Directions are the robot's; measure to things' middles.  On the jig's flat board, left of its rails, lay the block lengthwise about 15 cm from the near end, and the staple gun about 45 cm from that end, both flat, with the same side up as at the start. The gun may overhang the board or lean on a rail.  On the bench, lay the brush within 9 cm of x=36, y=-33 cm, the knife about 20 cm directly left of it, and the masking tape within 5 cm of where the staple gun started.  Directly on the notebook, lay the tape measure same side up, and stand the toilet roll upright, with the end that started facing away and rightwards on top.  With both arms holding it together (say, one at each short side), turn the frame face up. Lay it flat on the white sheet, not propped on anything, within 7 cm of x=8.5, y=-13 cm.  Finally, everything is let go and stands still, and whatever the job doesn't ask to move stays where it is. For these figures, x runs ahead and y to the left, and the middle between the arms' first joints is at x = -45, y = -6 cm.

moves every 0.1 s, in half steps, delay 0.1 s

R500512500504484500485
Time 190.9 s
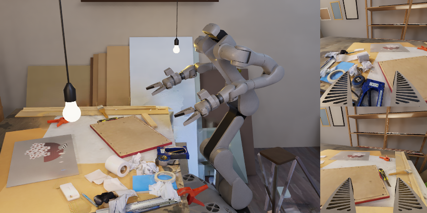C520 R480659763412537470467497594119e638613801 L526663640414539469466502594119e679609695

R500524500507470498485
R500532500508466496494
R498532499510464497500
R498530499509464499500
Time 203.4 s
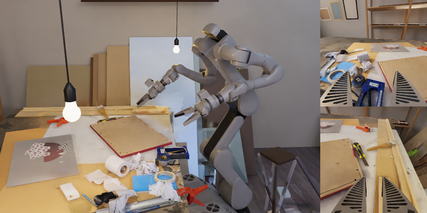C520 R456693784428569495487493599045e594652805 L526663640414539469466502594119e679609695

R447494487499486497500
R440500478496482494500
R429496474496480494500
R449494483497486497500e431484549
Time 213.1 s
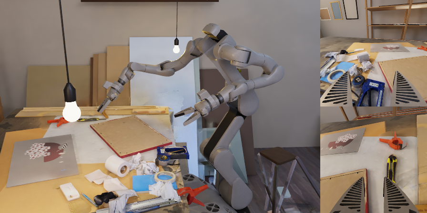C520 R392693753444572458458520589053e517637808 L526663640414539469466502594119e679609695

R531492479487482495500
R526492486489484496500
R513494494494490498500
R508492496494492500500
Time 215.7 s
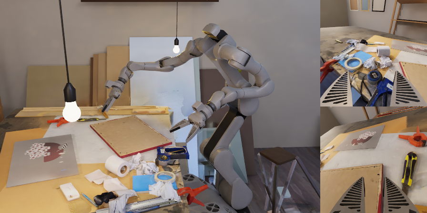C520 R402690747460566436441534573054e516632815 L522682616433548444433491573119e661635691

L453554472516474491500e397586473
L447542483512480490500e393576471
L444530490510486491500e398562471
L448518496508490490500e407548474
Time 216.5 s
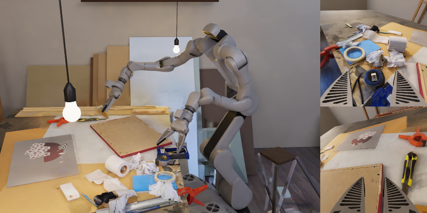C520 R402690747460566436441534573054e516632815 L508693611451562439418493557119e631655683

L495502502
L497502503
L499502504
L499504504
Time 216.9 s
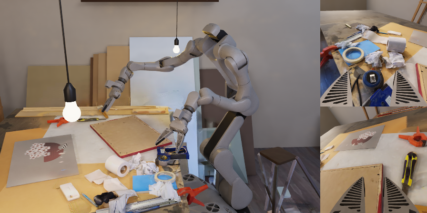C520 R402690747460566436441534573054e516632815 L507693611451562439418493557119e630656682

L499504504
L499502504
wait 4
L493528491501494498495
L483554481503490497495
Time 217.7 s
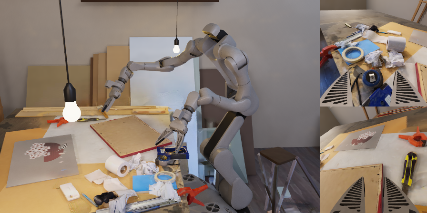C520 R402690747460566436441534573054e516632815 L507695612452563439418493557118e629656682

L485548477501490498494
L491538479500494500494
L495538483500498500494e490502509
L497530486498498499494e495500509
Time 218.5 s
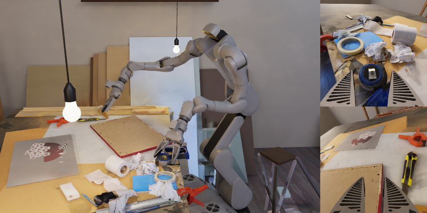C520 R402690747460566436441534573054e516632815 L504708608456565438415493553098e624657683

L501498496500500500494
L503500497498500499494
L501498496498500499494
L502498494498500499494
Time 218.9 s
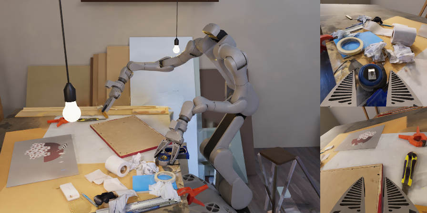C520 R402690747460566436441534573054e516632815 L504708608456564438415493553089e624657683

L501500496500500500494
L501500498500500500494
L501500498500500500494
L500500500500500500494
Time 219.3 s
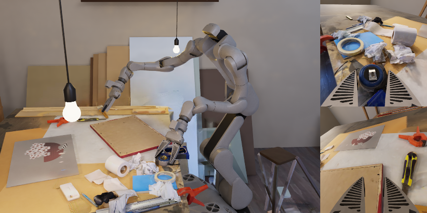C520 R402690747460566436441534573054e516632815 L504708608456564438415493553081e624657683

L500500500500500500494
L501500498500500500494
L501500498500500500495
L502500501500500500495
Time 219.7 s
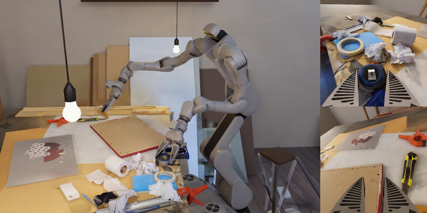C520 R402690747460566436441534573054e516632815 L504708608456564438416493553077e624657683

L502486501500500500507
L500470500
L499446497
L496428500
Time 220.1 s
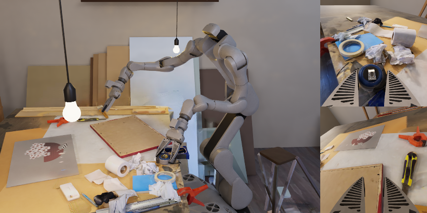C520 R402690747460566436441534573054e516632815 L505703608456565438416494553077e623657683

L495450502
L493480502
L495496502
L497496501
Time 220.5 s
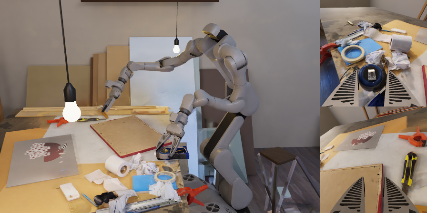C520 R402690747460566436441534573054e516632815 L504697608456564438416494553077e622658684

hold
L497498501
hold
hold
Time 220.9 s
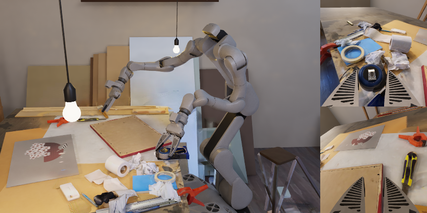C520 R402690747460566436441534573054e516632815 L504697608456565438416493553077e621658682

hold
L484492475500512500500
L469484450500526500500
L469478450497526501500
L466476453497526501500
L464480448498530499500
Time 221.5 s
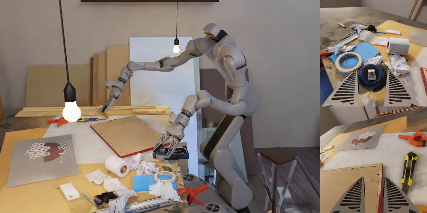C520 R402690747460566436441534573054e516632815 L500695599447564445424493565077e622657672

L469482450499526497500
L467486450498526499500
L463488444500530500500e517452378
L474490448498526499500e519448390
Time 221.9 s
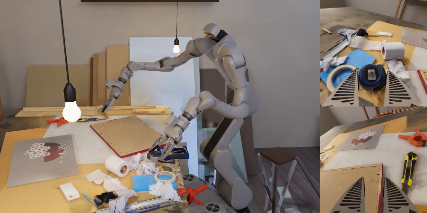C520 R402690747460566436441534573054e516632815 L492692589436565459441491580077e622652652

L476494438496524499500
L467506439498530499500
L475502440496524499500
L477506436494522498500
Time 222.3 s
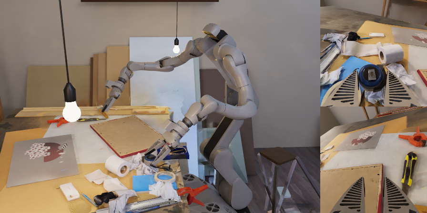C520 R402690747460566436441534573054e516632815 L487692580429564470455492589077e624642634

L470512438498528499500e482418417
L477508436496524499500e477426430
L478512432496522499500
L472526437498524499500
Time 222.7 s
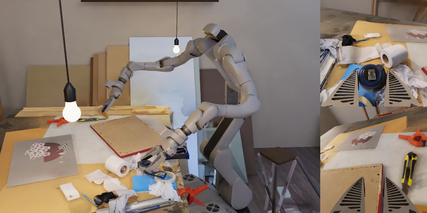C520 R402690747460566436441534573054e516632815 L480696570425565486474492596077e620628620

L480516439496518500500
L488514457496508500500
L495530479
L501534492
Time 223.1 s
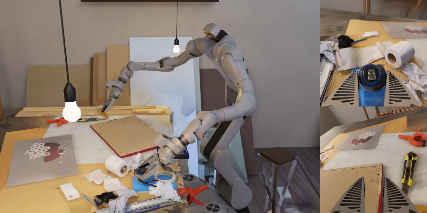C520 R402690747460566436441534573054e516632815 L477701563424565491482493598077e613622615

L501526498
L500514500500502500514
L500506500500502500514
L503504497498500499510
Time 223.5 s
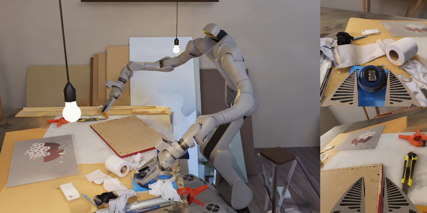C520 R402690747460566436441534573054e516632815 L477704562424564491483493598084e611623615

L504506500
L504506500
L503504499
L503504499
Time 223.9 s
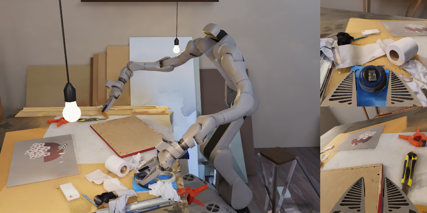C520 R402690747460566436441534573054e516632815 L477704562424564491483493598090e611623615

L506490500
L510476502
L516452502
L519438505
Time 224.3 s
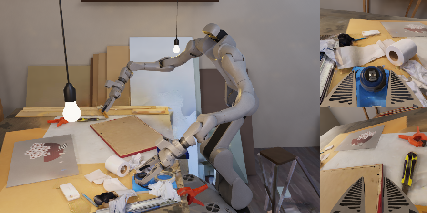C520 R402690747460566436441534573054e516632815 L478701562424564491483494598090e613622615

L526430505501500498495
L527428508501500498495
L517460506501502498494
L508494507501502498494
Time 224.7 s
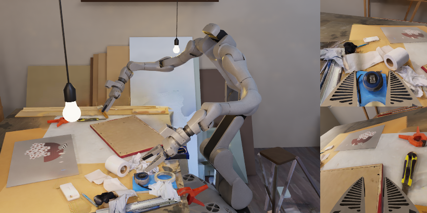C520 R402690747460566436441534573054e516632815 L482687562424564490482494598085e619618614

L502502507502500501494
L500502504502500501494
L499500504502500501494
L499498504502500501494
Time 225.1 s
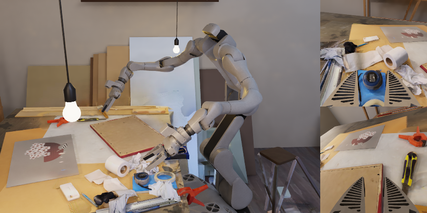C520 R402690747460566436441534573054e516632815 L483687563424565490483494598075e620618614

L499498502502500501494
L500500500500500500494
L500500500500500500494
L500500500500500500494
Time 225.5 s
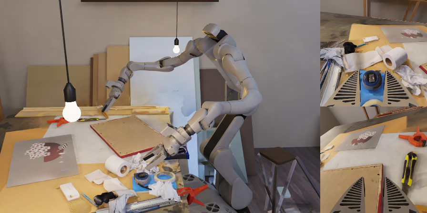C520 R402690747460566436441534573054e516632815 L483686563424564491483493598066e620618614

L500500500500500500494
L500500500500500500494
L500500500500500500494
L500500500500500500494
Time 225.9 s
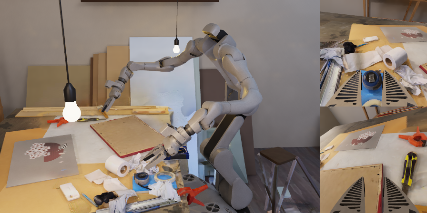C520 R402690747460566436441534573054e516632815 L483686563424564491483493598057e620618614

L500500500500500500494
L500500500500500500494
L500500500500500500494
L500500500500500500494
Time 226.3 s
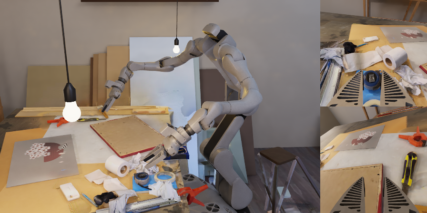C520 R402690747460566436441534573054e516632815 L483686563424564491483493598047e620618614

L500500500500500500494
hold
hold
hold
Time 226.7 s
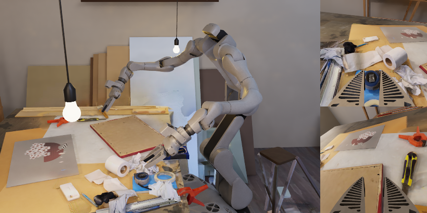C520 R402690747460566436441534573054e516632815 L483686563424564491483493598041e620618614

hold
L501502503e504500501
L508510507496502499500e511500504
L518520515491502497500e523500506
L525528524486504497500e534500511
L532538540484506496500e545496512
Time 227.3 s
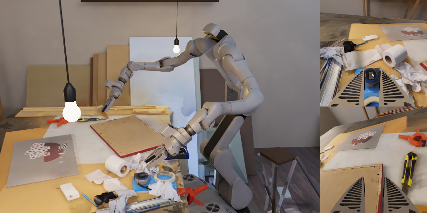C520 R402690747460566436441534573054e516632815 L485689565425565489484498599041e623617614

L538542552484508496500e552492515
L543542569484508496500e558488517
L547540586485510499500e561482518
L551536604487512500500e564474517
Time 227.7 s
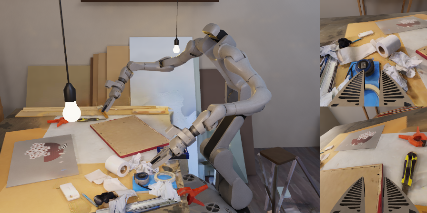C520 R402690747460566436441534573054e516632815 L492695575425564485488509599041e633615617

L557532617491510501500e564466517
L558524632496510500500e560460516
L561516642499510502500e554456516
L560504644503508503500e548452514
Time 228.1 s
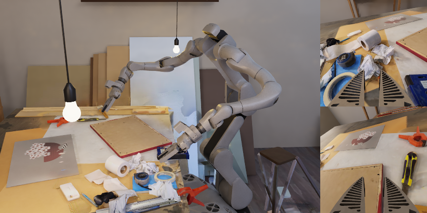C520 R402690747460566436441534573054e516632815 L503699602422561487495515599041e646608621

L562496644508506503500e543448511
L560488637511504504500e535448509
L557482628514502503500e530450507
L552480613515500501500e522454504
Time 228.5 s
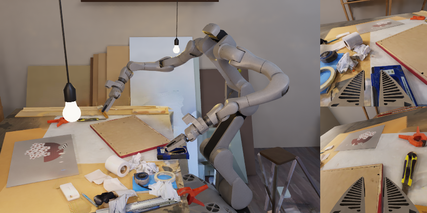C520 R402690747460566436441534573054e516632815 L512696625420559492497510599041e653599623

L546478596513498500500e516460504
L538478576510498502500e510466502
L528482557508498501500e506474500
L517488534506498500500e504484501
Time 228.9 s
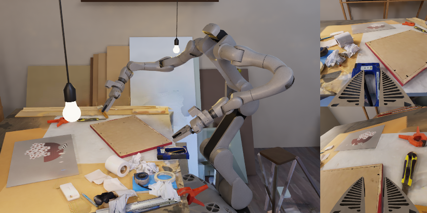C520 R402690747460566436441534573054e516632815 L521692643420559495495502600041e656592623

L506494513e502494501
L501496503
L498496499
L498496499
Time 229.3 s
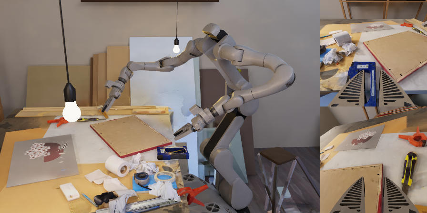C520 R402690747460566436441534573054e516632815 L522691645420559496495500600041e656591623

L498496499
L498496499
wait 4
L484526498
L468550499
L467536492
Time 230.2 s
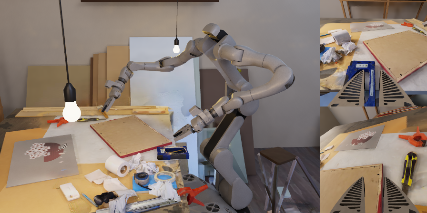C520 R402690747460566436441534573054e516632815 L521695646420560496495499600041e654593622

L464530489
L472544494497502501500
L472530490
L477518487
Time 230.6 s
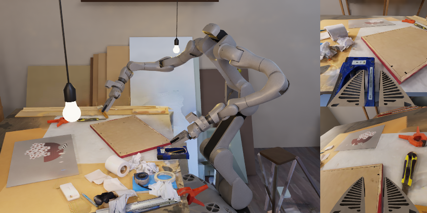C520 R402690747460566436441534573054e516632815 L516704646420560497495499600041e646600619

L484522492
L489516494
L489508494e502516505
L494512498e504518508
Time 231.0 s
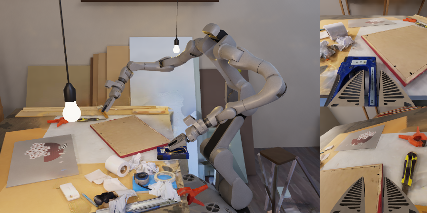C520 R402690747460566436441534573054e516632815 L513707645419559496495500600041e644604618

L499512497500502500460
L499506497500502500460
L499502497498500499480
L501502498498500499480
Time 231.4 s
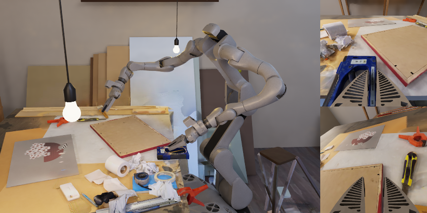C520 R402690747460566436441534573054e516632815 L513709645419559497496500600021e644605619

L501502498498500499480
L500484500
L500466500
L500474504
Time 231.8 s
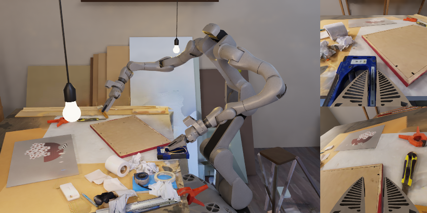C520 R402690747460566436441534573054e516632815 L513707644419559496495501600021e644605619

L505496508
hold
L499496502
L497496501
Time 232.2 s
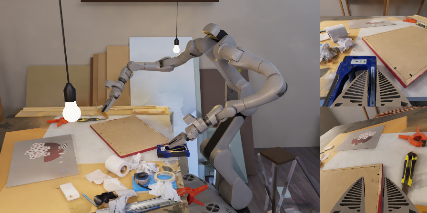C520 R402690747460566436441534573054e516632815 L514705644420560496495501600021e645602619

L497496501
L497496501
L497496501
hold
hold
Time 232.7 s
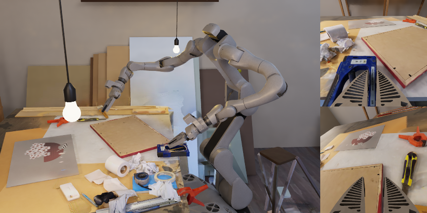C520 R402690747460566436441534573054e516632815 L513705645420559496496501600021e645603619

hold
L492500486500486500490
L484500473500472500490
L477496470501468503490
L471490468500466504490
L473492469501466503490
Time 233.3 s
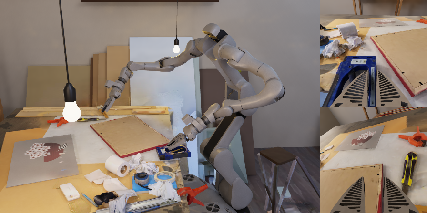C520 R402690747460566436441534573054e516632815 L512706640422560481477501597021e644611622

L472492471501466503490
L474492473499468504490
L476494478499472504490
L480500480499482502490e500562553
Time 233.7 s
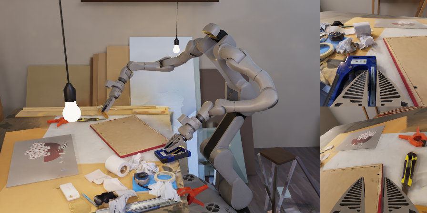C520 R402690747460566436441534573054e516632815 L508706635429560464455500589021e643625629

L487510484499488502490e506550553
L496520494500494500490
L497520501
L498510499500500500520e506512519
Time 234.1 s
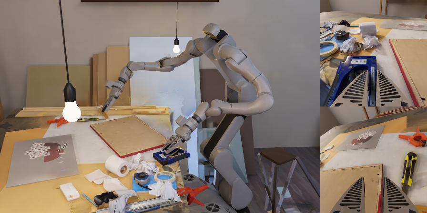C520 R402690747460566436441534573054e516632815 L506708632431560458448500586020e643634636

L499504502499500502520e508510518
L502504501500500500518
L504508506
L504510506
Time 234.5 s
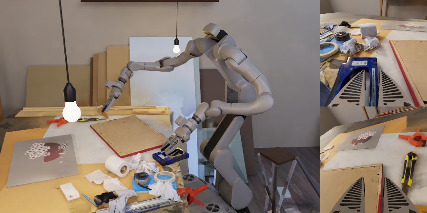C520 R402690747460566436441534573054e516632815 L505708631431558458448500585038e643635638

L504510506
L502508505
L503488503
L501468503
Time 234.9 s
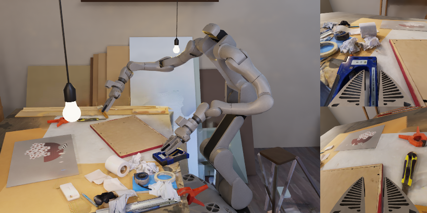C520 R402690747460566436441534573054e516632815 L506708632431559459449500586038e644635638

L501434498498500499516e518500515
L500416500498500499516e523504523
L502448507502500501509
L500484506
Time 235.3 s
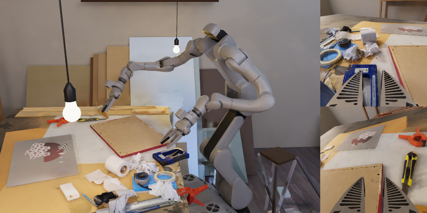C520 R402690747460566436441534573054e516632815 L506696631431559458448501586052e646635640

hold
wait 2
L491502497e493506502
L467512486507500498500e475522504
L437522475514502497500e450540509
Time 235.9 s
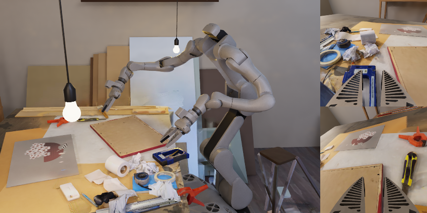C520 R402690747460566436441534573054e516632815 L505696632431560459449499586053e645636641

L405514476522504498500e426554511
L385500494532508501500e404558512
L370474516537512509500e396552511
L375456537536514511500e397540509
